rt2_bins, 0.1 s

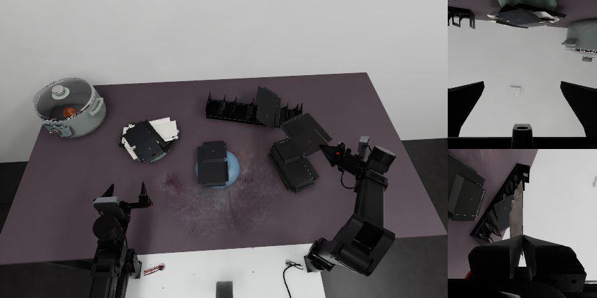R 351 -364 220, 77 57 -28, 9 34 94, 0. L 243 319 183, 99 0 -14, -1 100 -9, 106. Camera -97 -3 986, 51 -1 -86, -3 -100 -1

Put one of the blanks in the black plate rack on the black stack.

0 121 129 118 142 135 128 255 128 128 128 128 128 128 0
